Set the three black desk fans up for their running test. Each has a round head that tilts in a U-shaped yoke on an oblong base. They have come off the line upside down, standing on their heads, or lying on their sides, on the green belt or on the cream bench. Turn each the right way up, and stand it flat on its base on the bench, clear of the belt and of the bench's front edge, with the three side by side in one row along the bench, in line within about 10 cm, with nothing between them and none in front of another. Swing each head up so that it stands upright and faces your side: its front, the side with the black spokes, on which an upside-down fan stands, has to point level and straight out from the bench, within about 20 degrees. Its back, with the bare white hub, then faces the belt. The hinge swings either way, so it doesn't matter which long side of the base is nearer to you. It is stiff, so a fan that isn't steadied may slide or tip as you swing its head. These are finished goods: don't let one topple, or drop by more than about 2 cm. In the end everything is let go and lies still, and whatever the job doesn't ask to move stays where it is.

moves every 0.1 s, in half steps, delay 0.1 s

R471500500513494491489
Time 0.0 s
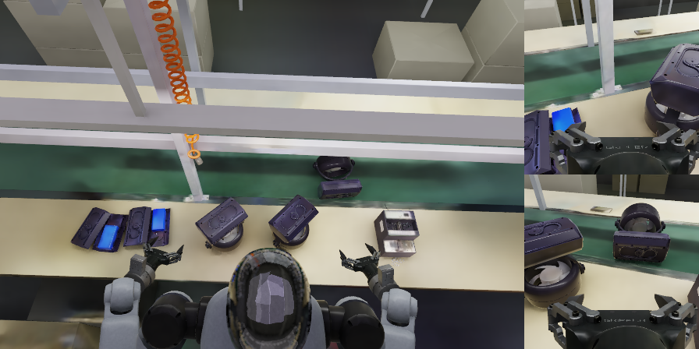C559 R590795347481556580597500522102e578756199 L422796354523557579596499473102e415749205

R443500499525488483490
R423504493529484485493e473448461
R423504493529484485500e497446467
R423510491527482484500
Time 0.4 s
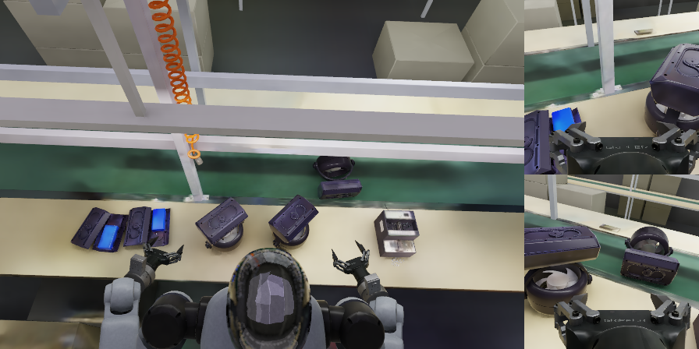C559 R580793348480542588594483529092e574752195 L422796354523557579596499473102e415749205

R423510491528482487500
R428508494526482489500e522482495
R428510494526480489500e541488503
R424510492528476487500
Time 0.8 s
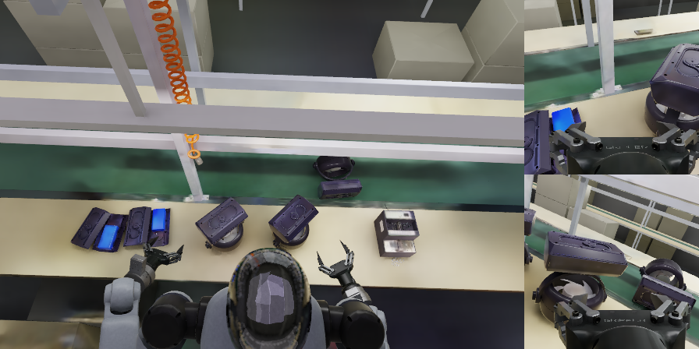C559 R563793347470523593585463536092e575748193 L422796354523557579596499473102e415749205

R428510494528478490500
R430506498527478491500e529526521
R433504497527478491500e540526526
R428504494527474491500
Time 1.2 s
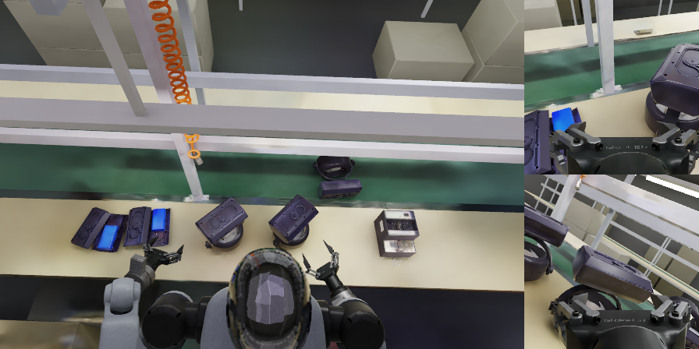C559 R550793346458508591577450540092e579751196 L422796354523557579596499473102e415749205

R429506495526472493500
R435504498526472493500e543542544
R436504499526472493500e555540552
R432504494525470495500
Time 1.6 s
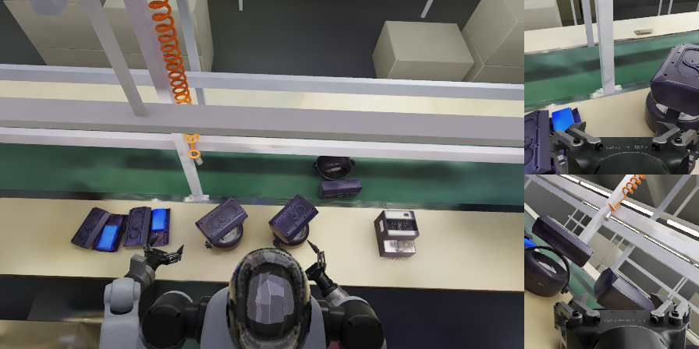C559 R534792344439492579563435543092e589759206 L422796354523557579596499473102e415749205

R436502496525470495500
R436504496525468495500e635512608
R433504493523466494500e627508625
R431508493523468491500
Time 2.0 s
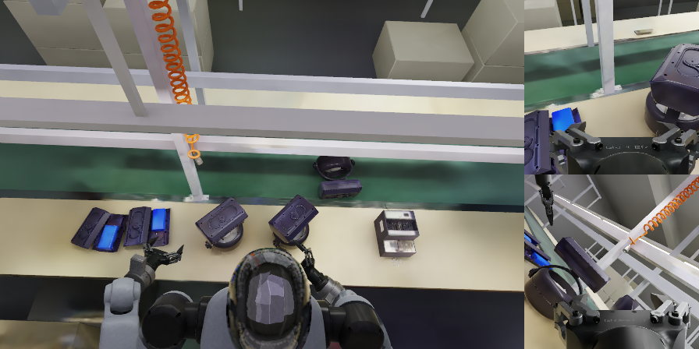C559 R521792344424481562552426542092e607764224 L422796354523557579596499473102e415749205

R428506497524468492500
R428502504525472490500e536526607
R428504508527474484500
R455502507517486492500
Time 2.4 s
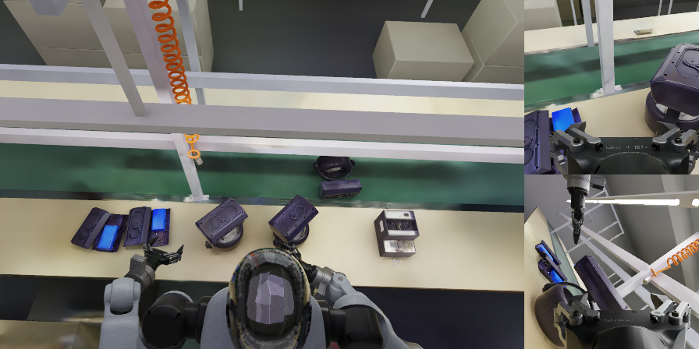C559 R508793343412479543539416538092e616768242 L422796354523557579596499473102e415749205

R457500515515492491500e506514554
R441508514521490483500e505514565
R452498512520492487500
R452500519520498484500
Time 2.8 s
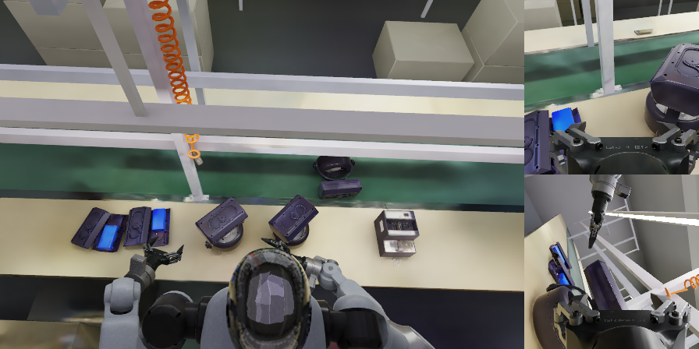C559 R498793345408482534528408528092e616771253 L422796354523557579596499473102e415749205

R445506526521504478500e498512544
R456492524518502488500e507502548
R466498516513504487500
R470508524514510483500
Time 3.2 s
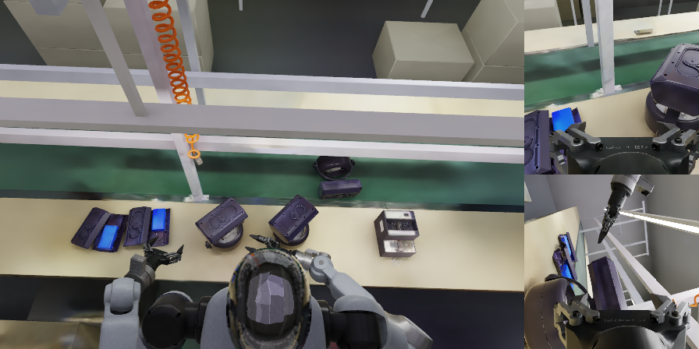C559 R489795351407490535515402514092e615774260 L422796354523557579596499473102e415749205

R469498518513508487500
R478494512510506492500
R482498512507506493500e497504508
R485500512507508493500e496504507
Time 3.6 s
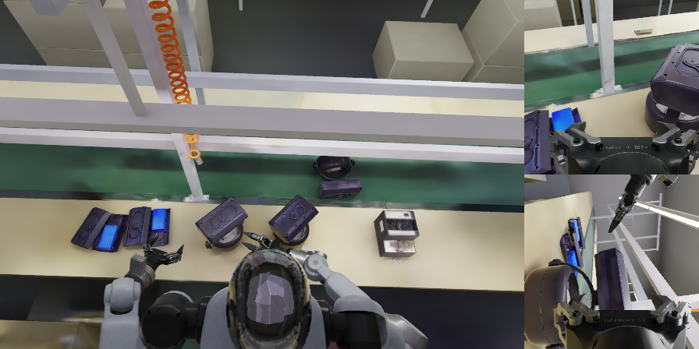C559 R485796354408495539508401507092e613776261 L422796354523557579596499473102e415749205

R486498510507506493500
R487498509503506495500
R488498507503506495500
R488498507505504496500
